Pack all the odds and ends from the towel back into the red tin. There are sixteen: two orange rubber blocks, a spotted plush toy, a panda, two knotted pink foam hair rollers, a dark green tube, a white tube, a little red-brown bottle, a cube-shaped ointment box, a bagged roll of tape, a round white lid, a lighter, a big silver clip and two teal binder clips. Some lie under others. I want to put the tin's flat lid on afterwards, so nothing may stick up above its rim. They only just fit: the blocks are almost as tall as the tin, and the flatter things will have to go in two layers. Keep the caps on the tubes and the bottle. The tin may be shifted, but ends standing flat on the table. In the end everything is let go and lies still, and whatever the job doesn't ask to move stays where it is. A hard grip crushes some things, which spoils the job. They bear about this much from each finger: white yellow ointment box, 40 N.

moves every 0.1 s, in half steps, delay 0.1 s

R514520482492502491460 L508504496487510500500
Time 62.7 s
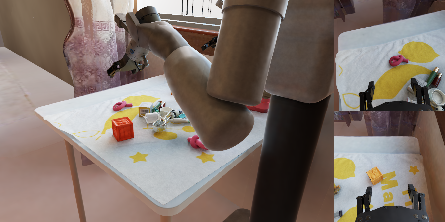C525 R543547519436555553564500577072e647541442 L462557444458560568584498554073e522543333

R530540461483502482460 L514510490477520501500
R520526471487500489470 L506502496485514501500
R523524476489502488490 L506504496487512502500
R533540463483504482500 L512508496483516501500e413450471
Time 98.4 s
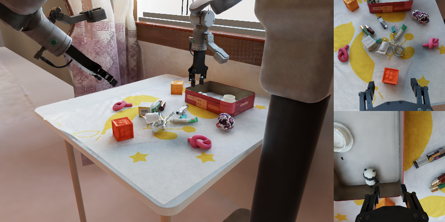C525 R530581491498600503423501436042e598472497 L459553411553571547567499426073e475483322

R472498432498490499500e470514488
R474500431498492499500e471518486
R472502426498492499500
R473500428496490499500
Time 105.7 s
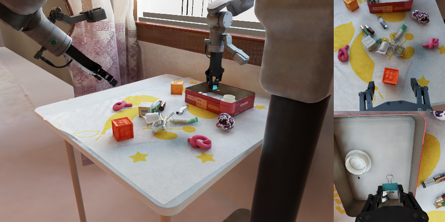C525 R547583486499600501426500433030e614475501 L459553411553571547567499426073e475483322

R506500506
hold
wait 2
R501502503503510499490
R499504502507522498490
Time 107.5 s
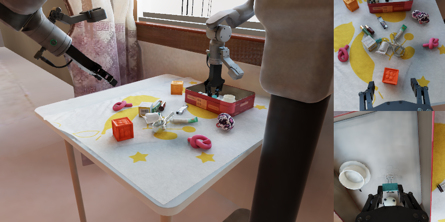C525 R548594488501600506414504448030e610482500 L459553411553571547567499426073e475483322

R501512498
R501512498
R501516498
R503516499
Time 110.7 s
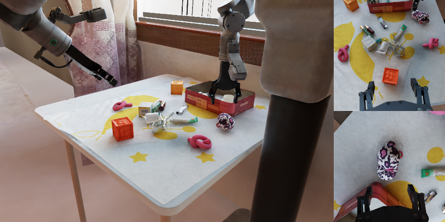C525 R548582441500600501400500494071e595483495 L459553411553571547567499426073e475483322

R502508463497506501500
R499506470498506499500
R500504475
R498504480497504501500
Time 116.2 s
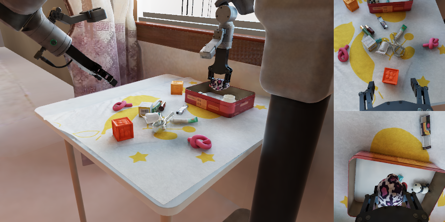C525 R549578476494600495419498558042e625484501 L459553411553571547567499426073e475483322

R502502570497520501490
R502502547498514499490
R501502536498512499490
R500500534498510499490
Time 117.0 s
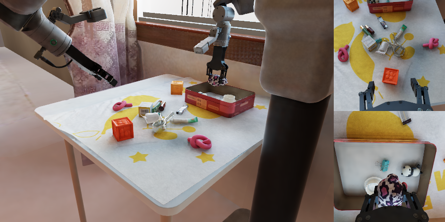C525 R549578493493600494430499571042e629484501 L459553411553571547567499426073e475483322

R499500516500504500490
R499500515498504499490
R499500515498506499490
R499500516
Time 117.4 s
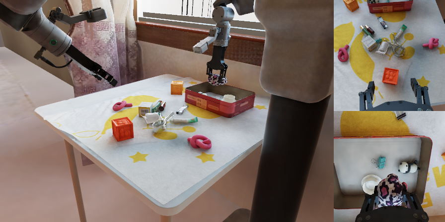C525 R550579496493600494432500574042e629484501 L459553411553571547567499426073e475483322

R499500508
hold
hold
hold
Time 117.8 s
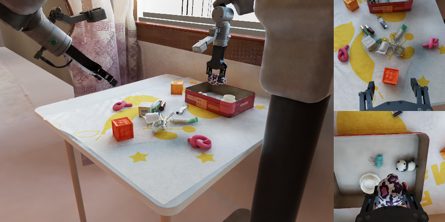C525 R550579498493600494433500574042e629485501 L459553411553571547567499426073e475483322

R499516497503508497490
R499532497504516493490
R499540496501510496490
R501540498
R503538499
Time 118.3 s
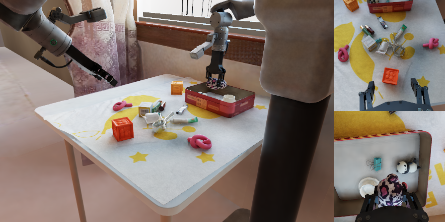C525 R549585498495600496438500579042e626488500 L459553411553571547567499426073e475483322

R503532499
R502520501
R504516501
R505516504
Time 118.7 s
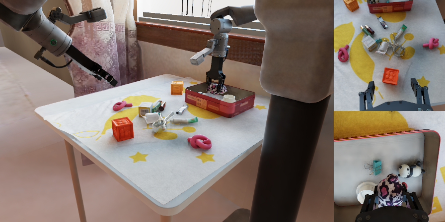C525 R550590498495600496439500579042e626490500 L459553411553571547567499426073e475483322

R507518504
R505514504
R502514501
R497514501
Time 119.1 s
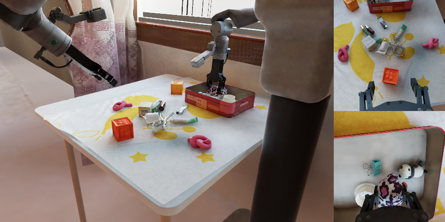C525 R550593498495600496439500579042e626491499 L459553411553571547567499426073e475483322

R498514499
R500510500501500498520
R500506500501500498520
R500504500500500500514
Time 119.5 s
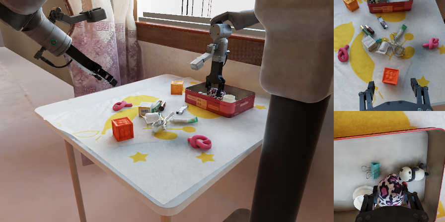C525 R550595498495600496439500579053e625493499 L459553411553571547567499426073e475483322

hold
hold
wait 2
R501474503
R501450503
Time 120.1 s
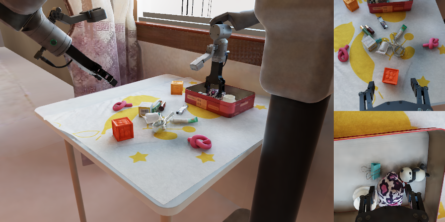C525 R550594498495600496439500579061e625492499 L459553411553571547567499426073e475483322

R478434489504490501492
R460430474504478499492
R446454459503474499484
R440478459504478499484
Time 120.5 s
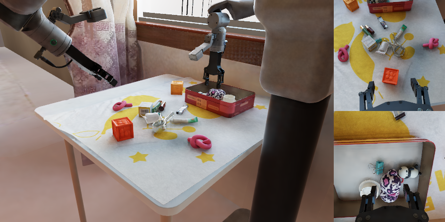C525 R546583494496600497432500573052e622487500 L459553411553571547567499426073e475483322

R450492460503482499488
R449496462503482499495
R445500461503480499500
R450500460503480499500
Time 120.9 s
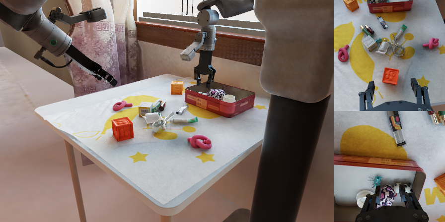C525 R535581486497600498422500563038e610486499 L459553411553571547567499426073e475483322

R449502462503482499500
R447504462503482499500
R453504464503484499500
R473502479503490499500
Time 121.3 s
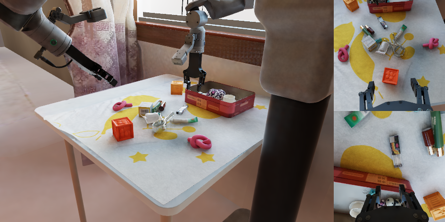C525 R525582478498600498415500552038e598487496 L459553411553571547567499426073e475483322

R478504484503492499500
R477508486503490499500e466490487
R478510484500490500500e467490485
R482508492503494499500
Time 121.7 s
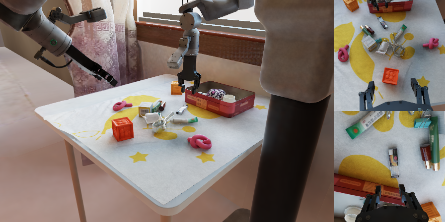C525 R520584473499600499411500546038e592487493 L459553411553571547567499426073e475483322

R485506493503496499500
R489504490500494500500
R490504492
R492506493503496499500
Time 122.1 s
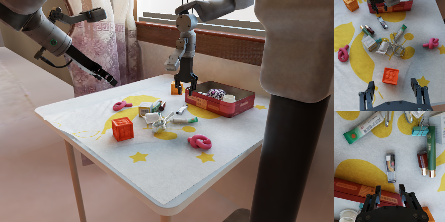C525 R517585472499600499410499543038e588486491 L459553411553571547567499426073e475483322

R492508491
R494506492501496498500
R497502497e491492495
hold
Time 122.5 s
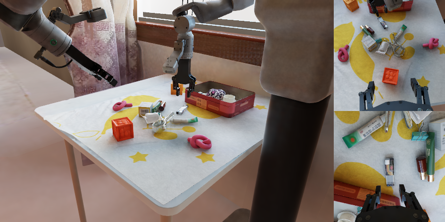C525 R515586470500600500409500541038e586487490 L459553411553571547567499426073e475483322

R499498504
hold
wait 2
R499522502
R497540501
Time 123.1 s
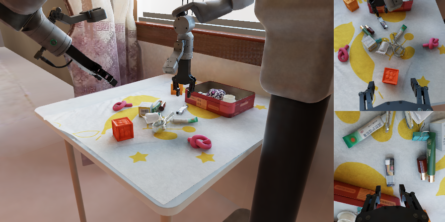C525 R515587470500600500409500541038e585487489 L459553411553571547567499426073e475483322

R503546499
R503532499
R503526499
R503524499
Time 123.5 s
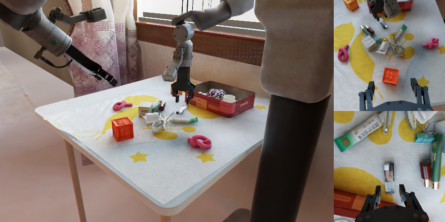C525 R515593470500600500409500541038e584490487 L459553411553571547567499426073e475483322

R503524499
R503520499
R503518499
R501516498
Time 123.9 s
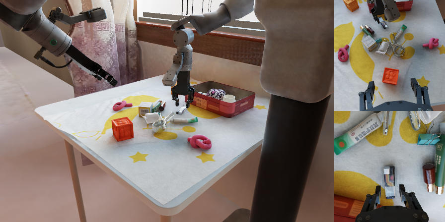C525 R515597470500600500409500541038e583493486 L459553411553571547567499426073e475483322

R501518498
R502512501
R503508499500502500492
R502504501500502500492
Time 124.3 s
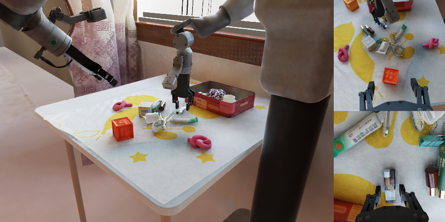C525 R515600470500600500409500541036e583494486 L459553411553571547567499426073e475483322

R503504499500500500484
R500502500500500500484
R501502498498500499484
R503502499498500499487
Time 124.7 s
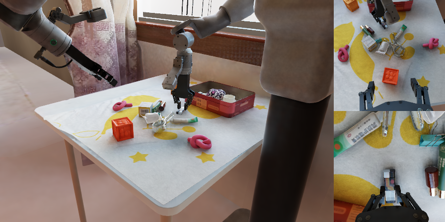C525 R514600471500600500409500541020e583494486 L459553411553571547567499426073e475483322

R503502499500500500492
R503502499500500500492
R503502499500500500492
hold
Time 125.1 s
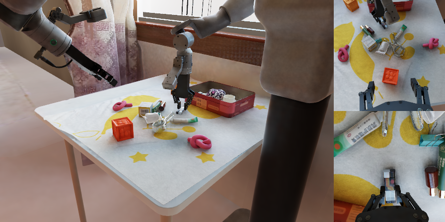C525 R514600470499600500409499541020e584493486 L459553411553571547567499426073e475483322

hold
R503476499501502498490
R503450499501506498490
R506416502499514502490
R515398505499522502490
R539428509499522502490
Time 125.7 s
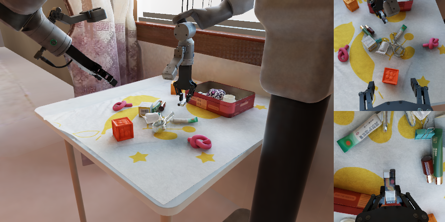C525 R517589470501600500413501549020e587489489 L459553411553571547567499426073e475483322

R558466510499518502490
R571486508500516500490
R543490504500510500490
R546496502498510499490
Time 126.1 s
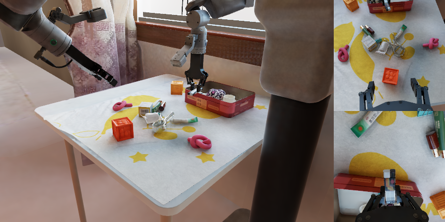C525 R528581473500600501420500560020e598485496 L459553411553571547567499426073e475483322

R561502507500514500490
R569504508500516500490
R548504501498510499490
R540502500497508501490
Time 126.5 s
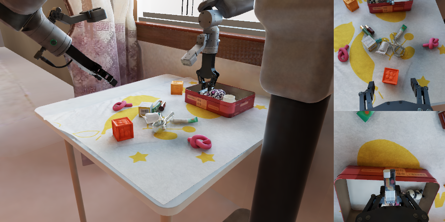C525 R539582475500600501426499567020e609486499 L459553411553571547567499426073e475483322

R537502502497508501490
R537502502498508499490
R529502501500506500490
R523502501500506500490e516490503
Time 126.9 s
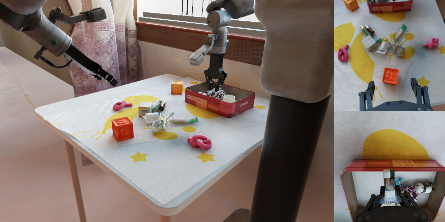C525 R546582475500600500429499571020e616487500 L459553411553571547567499426073e475483322

R519502500e511488504
R515498505501502498490
R514498502500504500490
R514500502
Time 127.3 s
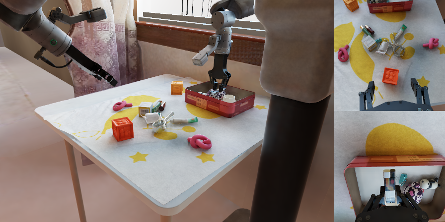C525 R550582476500600500432500573020e619486501 L459553411553571547567499426073e475483322

R515502501500504500490
R511500499
R505500497
Re497490501
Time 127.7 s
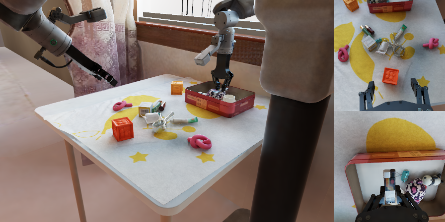C525 R552582476500600500433500574020e621486501 L459553411553571547567499426073e475483322

Re496490501
hold
hold
hold
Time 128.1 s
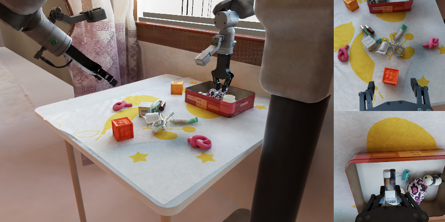C525 R552583476500600500433500575020e621485501 L459553411553571547567499426073e475483322

R496512499498500506490
R496526501498500512490
R503538497498502508490
R506542496
R501538498
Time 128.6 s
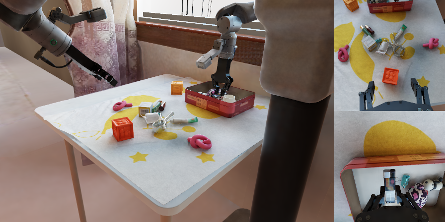C525 R552588476494600499434496575020e624488500 L459553411553571547567499426073e475483322

R498532499
R500522500e485500499
R498518499e485498499
R494514504
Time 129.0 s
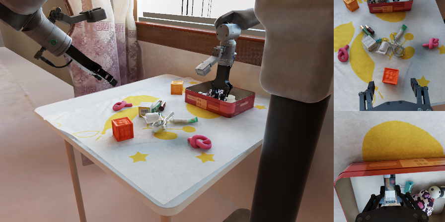C525 R551593476494600499434497575020e622491500 L459553411553571547567499426073e475483322

R495516503
R498514499
R502514501
R501516503
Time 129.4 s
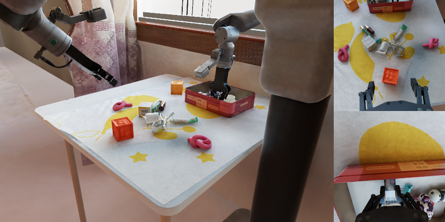C525 R550596476494600499434497575020e620491499 L459553411553571547567499426073e475483322

R504516501
R504510501501500498514e491494501
R502506501501500498507e491490503
R499500504
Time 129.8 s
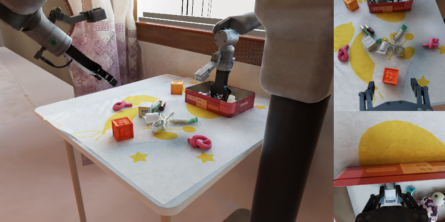C525 R551598476495600499434497575026e620492499 L459553411553571547567499426073e475483322

hold
hold
hold
R499478502
R499456502
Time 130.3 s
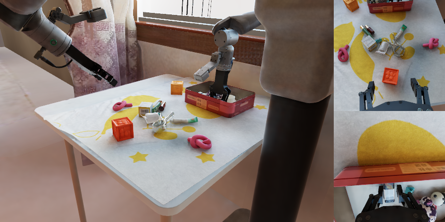C525 R551597476495600499434497575027e620490500 L459553411553571547567499426073e475483322

R492430510501508504500
R486412518501516509500
R469434538500522513538
R456462551499526515538
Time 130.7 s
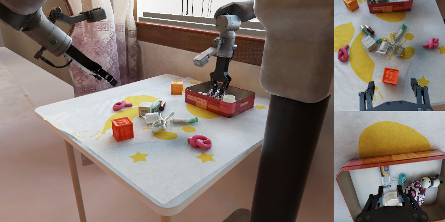C525 R549584479492600500440495580033e623486501 L459553411553571547567499426073e475483322

R465482548499524510525
R468494546497524510506e500500500
R463500555499526510500e496502499
R467498555501522509500
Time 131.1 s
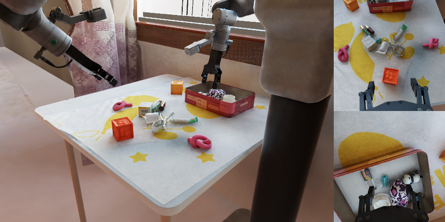C525 R541580488484599501456492589064e625486501 L459553411553571547567499426073e475483322

R464498547497524510500
R460502550494526511500
R466502546496522511500
R468502546496524511500
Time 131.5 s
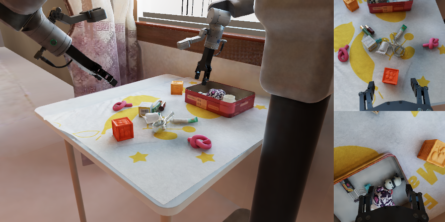C525 R533580499476597503472491596064e624489500 L459553411553571547567499426073e475483322

R462502553494526513500e484506499
R466502546495522509500e481500500
R466500552497522510500
R462500551494524511500
